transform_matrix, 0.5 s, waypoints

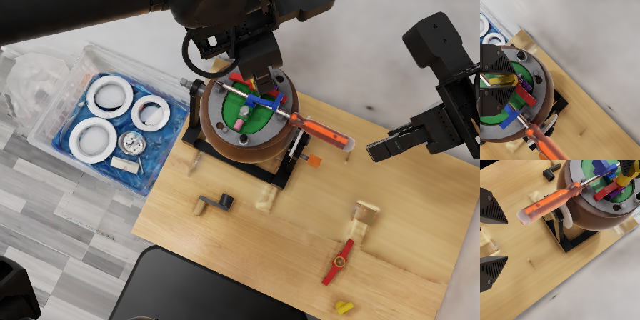R 467 -142 237, -7 24 -97, 82 -55 -19, 43. L 484 86 255, 17 -6 -98, -70 -71 -8, 15. Camera 211 -4 884, 21 9 -97, 42 -91 0
right matrix: 0.575 0.816 -0.069 0.467 0.803 -0.545 0.240 -0.142 0.158 -0.194 -0.968 0.237; gripper: 0.043
left matrix: 0.694 -0.699 0.170 0.484 -0.702 -0.710 -0.056 0.086 0.160 -0.080 -0.984 0.255; gripper: 0.015

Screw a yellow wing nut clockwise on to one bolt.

right matrix: 0.574 0.816 -0.070 0.467 0.804 -0.545 0.240 -0.141 0.158 -0.194 -0.968 0.237; gripper: 0.044
left matrix: 0.603 -0.780 0.167 0.484 -0.785 -0.617 -0.050 0.087 0.143 -0.101 -0.985 0.254; gripper: 0.010
